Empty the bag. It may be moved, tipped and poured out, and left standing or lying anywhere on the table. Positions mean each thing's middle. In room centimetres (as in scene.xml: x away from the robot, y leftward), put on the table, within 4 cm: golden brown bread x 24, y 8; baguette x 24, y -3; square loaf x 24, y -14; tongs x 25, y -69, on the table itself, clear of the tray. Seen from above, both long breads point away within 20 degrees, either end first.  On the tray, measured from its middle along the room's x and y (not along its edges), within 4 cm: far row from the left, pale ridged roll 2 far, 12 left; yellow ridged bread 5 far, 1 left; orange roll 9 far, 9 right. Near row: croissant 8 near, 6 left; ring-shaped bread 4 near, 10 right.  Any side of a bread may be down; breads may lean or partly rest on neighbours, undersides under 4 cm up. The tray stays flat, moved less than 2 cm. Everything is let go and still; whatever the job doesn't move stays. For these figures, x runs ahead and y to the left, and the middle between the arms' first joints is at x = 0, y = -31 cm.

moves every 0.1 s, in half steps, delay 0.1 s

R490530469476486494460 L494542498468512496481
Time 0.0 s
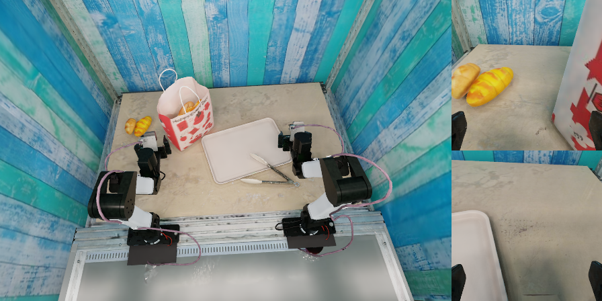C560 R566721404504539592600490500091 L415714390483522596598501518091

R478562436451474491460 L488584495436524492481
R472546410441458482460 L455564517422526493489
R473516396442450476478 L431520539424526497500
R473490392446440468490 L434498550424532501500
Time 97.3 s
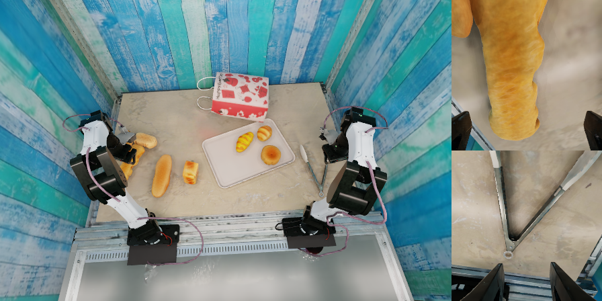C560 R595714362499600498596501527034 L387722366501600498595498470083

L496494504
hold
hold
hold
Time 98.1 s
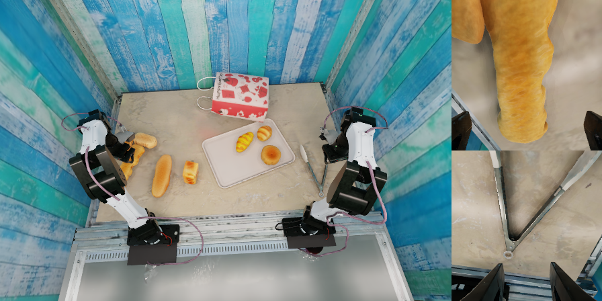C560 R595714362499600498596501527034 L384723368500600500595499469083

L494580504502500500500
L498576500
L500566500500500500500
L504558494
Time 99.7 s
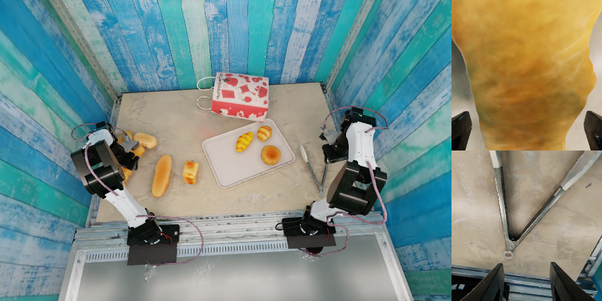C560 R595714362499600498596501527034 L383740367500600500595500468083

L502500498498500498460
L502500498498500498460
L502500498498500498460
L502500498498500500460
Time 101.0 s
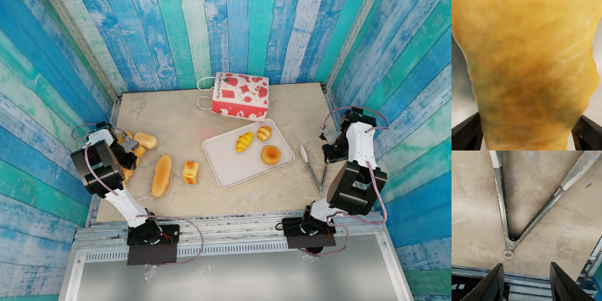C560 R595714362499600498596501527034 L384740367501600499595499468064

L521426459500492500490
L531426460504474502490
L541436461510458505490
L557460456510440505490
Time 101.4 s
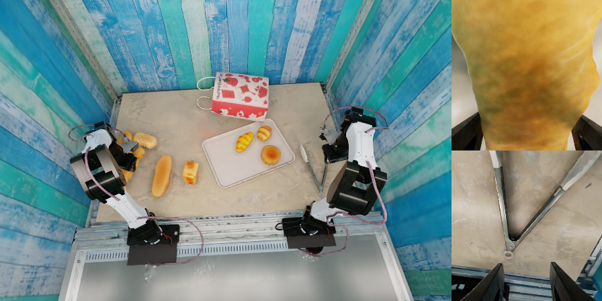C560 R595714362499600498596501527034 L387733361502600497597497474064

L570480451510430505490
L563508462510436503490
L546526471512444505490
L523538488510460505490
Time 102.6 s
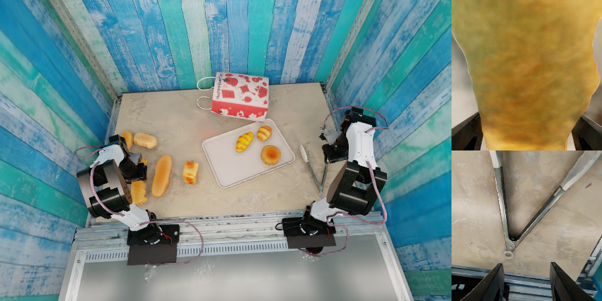C560 R595714362499600498596501527034 L399739349503600496599498516064

L497496510508500503490
L498494506506500502490
L498494504
L500494502
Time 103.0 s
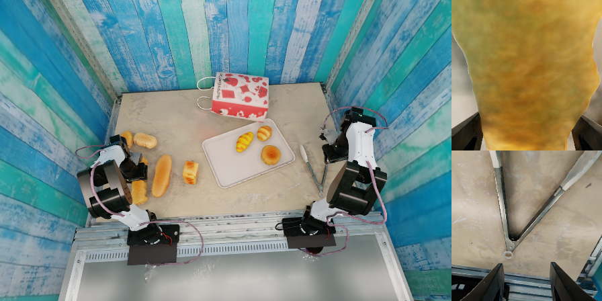C560 R595714362499600498596501527034 L399740350502600498599499516064

L500496502
hold
hold
hold
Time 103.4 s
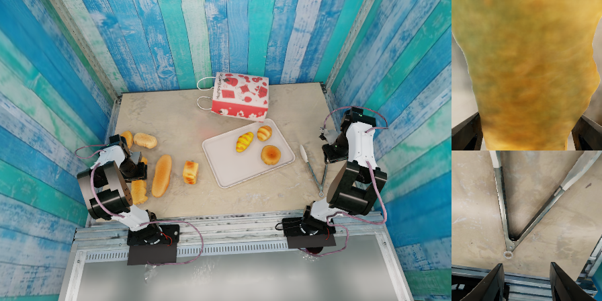C560 R595714362499600498596501527034 L399739350501600499599499516064

L500500498500500500528
L500500498500500500528
L500500500500500500524
L500500500500500500505
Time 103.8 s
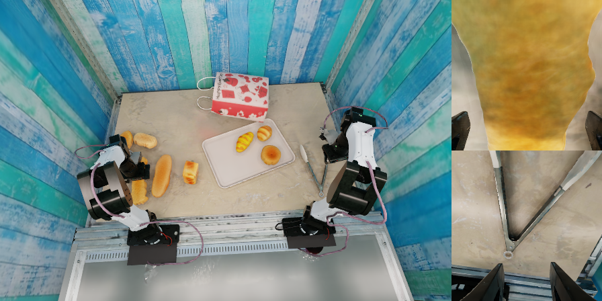C560 R595714362499600498596501527034 L399739350501600500599499516088

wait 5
L507476482492500495500
L514450467484500493500
L509414489490494495500
L499386522500488500500
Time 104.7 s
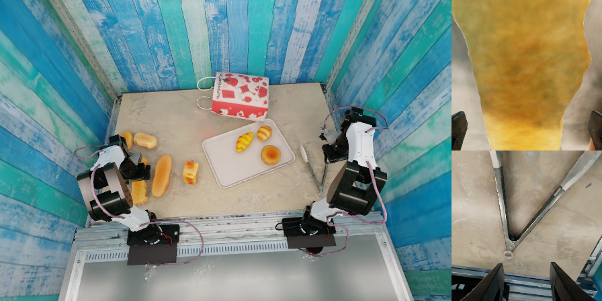C560 R595714362499600498596501527034 L400736348502600497599498516090

L496398552502472502500
L502424558498460500500
L505458569490442495500
L504482582484428493500
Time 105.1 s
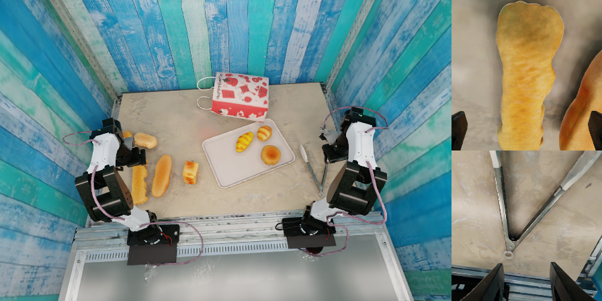C560 R595714362499600498596501527034 L399720359499600504596499528090

L503492598484416493500
L503494606488408495500
L503500606490404497500
L503510604490404497500
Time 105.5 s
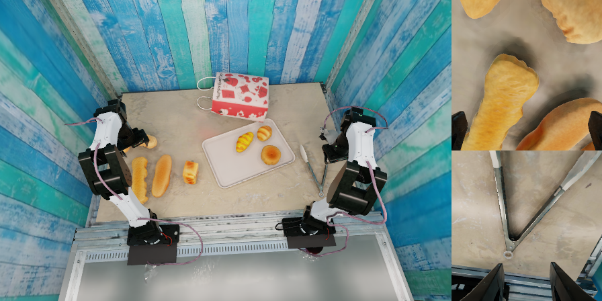C560 R595714362499600498596501527034 L398718378500600502579498561090

L504518594488410497500
L502522584488418497500
L502520562490434497500
L499520544492448497500
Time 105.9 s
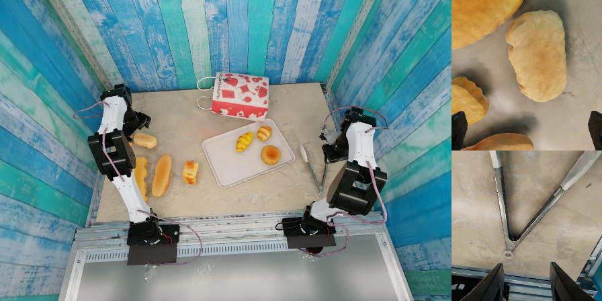C560 R595714362499600498596501527034 L398719397500600504548496588090

L501516516490466497500
L502516502488480497500
L503518492488490497500
L503518492488496497500
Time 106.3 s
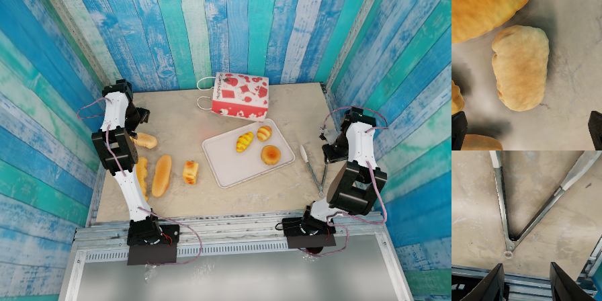C560 R595714362499600498596501527034 L398719401500600505532495595090

L503520492488498497500
L503520492488498497500
L502518494490500497500
L502510496
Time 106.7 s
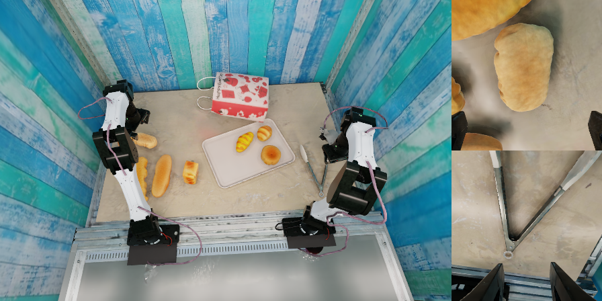C560 R595714362499600498596501527034 L398720401500600502531498595090

hold
hold
hold
hold
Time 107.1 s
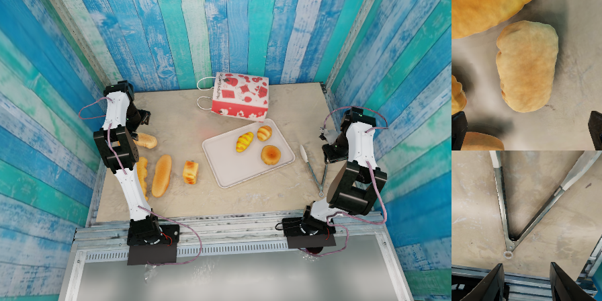C560 R595714362499600498596501527034 L398721400501600500531500595090

hold
L495518512506502500500
L489536521510504503500
L489560519510504503500
L489578511506506502500
L489576509506506502500
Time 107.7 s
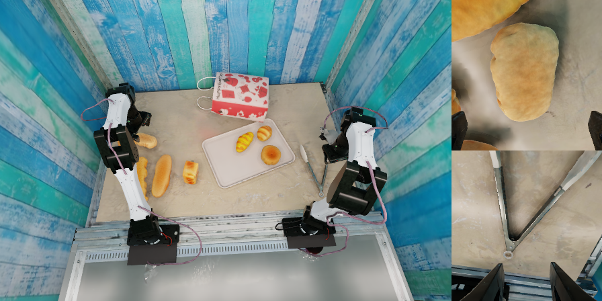C560 R595714362499600498596501527034 L398726401501600500531500595090

L489568511508504503500
L489560509506502500500
L492560501502502500500
L492544501
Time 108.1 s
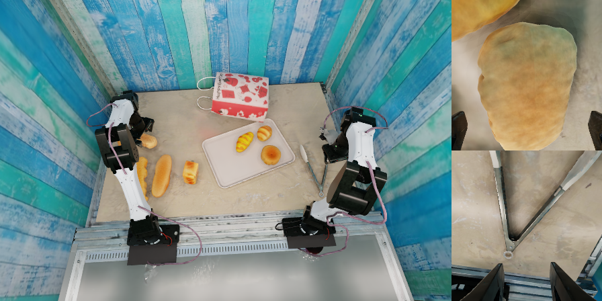C560 R595714362499600498596501527034 L398735400501600499532501595090

L492532501
L492520503
L492516503
L492516501
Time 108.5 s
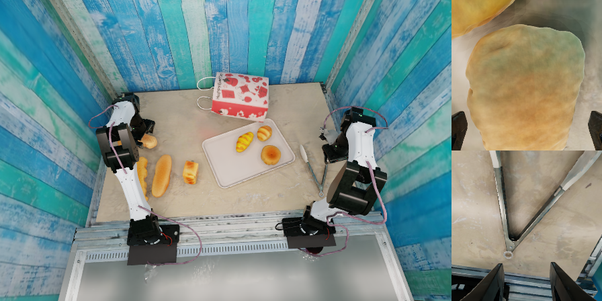C560 R595714362499600498596501527034 L398738400501600499532501595090

L492516499
L494514500
L498510500
L498504502
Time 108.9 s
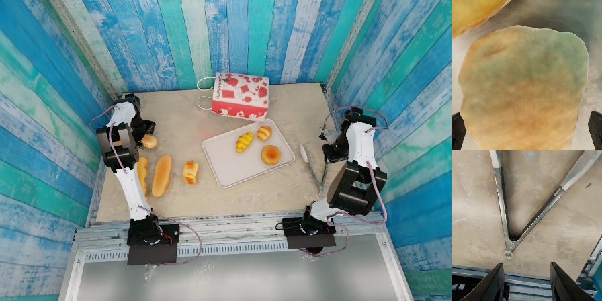C560 R595714362499600498596501527034 L398739400501600500534500594090

hold
hold
hold
hold
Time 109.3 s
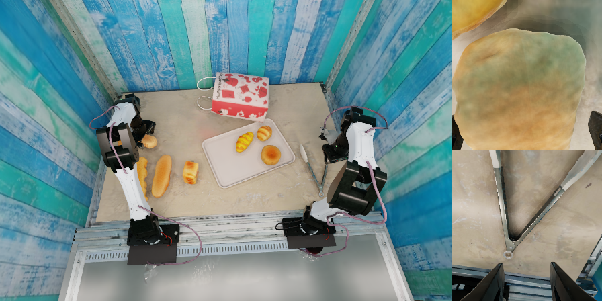C560 R595714362499600498596501527034 L398740401501600500534499594090

L498500498500500500460
L498500498500500500460
L498498498500500500460
L498498500500500500460
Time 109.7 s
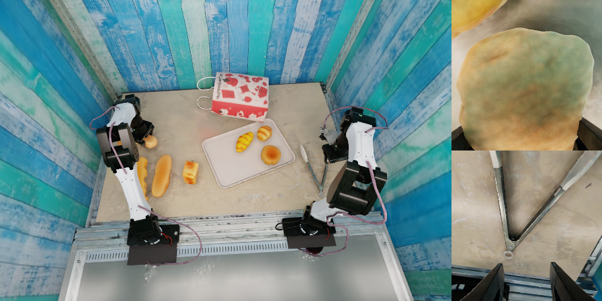C560 R595714362499600498596501527034 L398740400501600500534500594057

L498498500500500500460
L498498500500500500460
L498498500500500500460
hold
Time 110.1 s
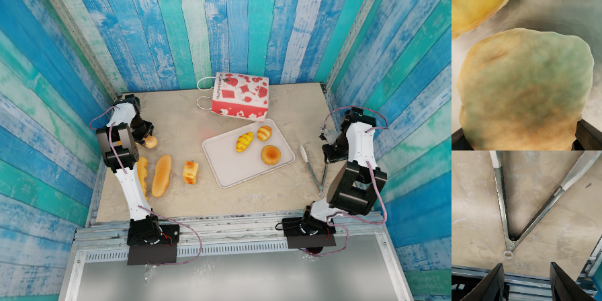C560 R595714362499600498596501527034 L398740400501600500534500594056

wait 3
L505472484492500499490
L508446468486500497490
L511408483492500499490
L514380505504502502490
L556386506506508502490
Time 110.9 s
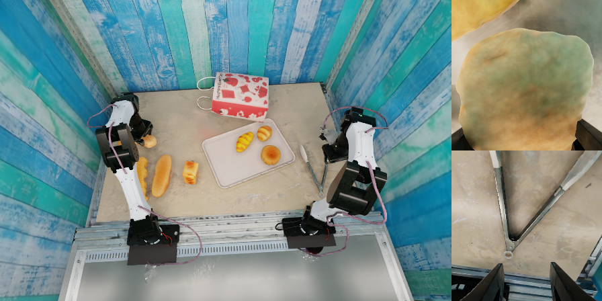C560 R595714362499600498596501527034 L398734399502600497534502594056

L599406493504516502490
L644426476500522500490
L666428473502524500490
L666434469502522500490
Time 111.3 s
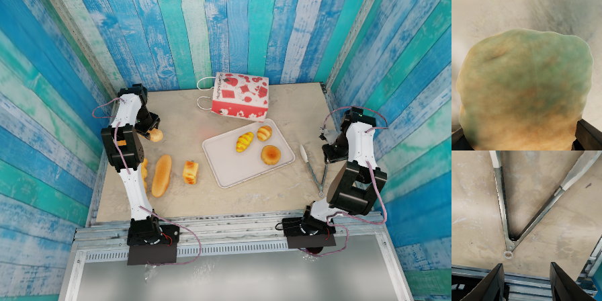C560 R595714362499600498596501527034 L412726401501600498544501590056

L659442467502520500490
L655454466502518500490
L655458466502518500490
L655462468502518500490
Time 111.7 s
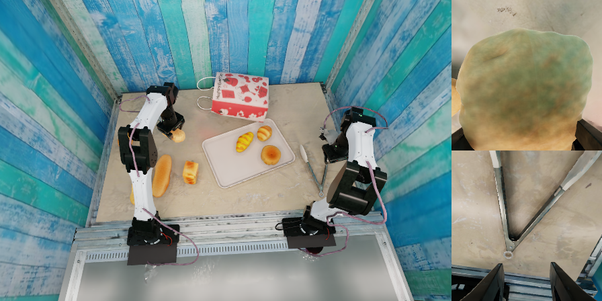C560 R595714362499600498596501527034 L438723398501600497558502581056

L654466472502518500490
L654480478504516500490
L654502478500516502490
L651526486500516500490
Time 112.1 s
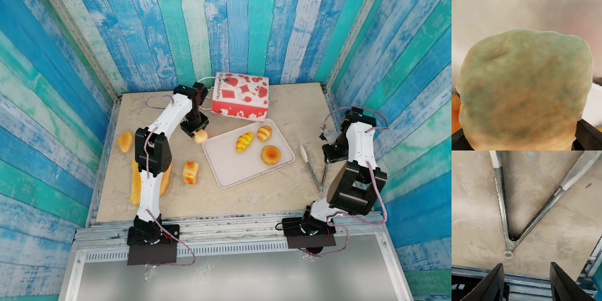C560 R595714362499600498596501527034 L465719396501600501569498572056

L648532498506514496490
L604542497504508498490
L565548494
L532550500502498498490
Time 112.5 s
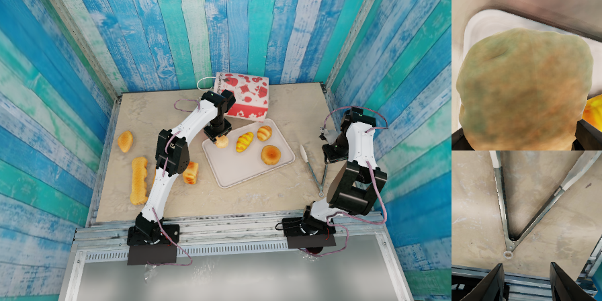C560 R595714362499600498596501527034 L486726394502600501577498564056

L516552503
L508554497500496500490
L504552494500496502490
L506532498
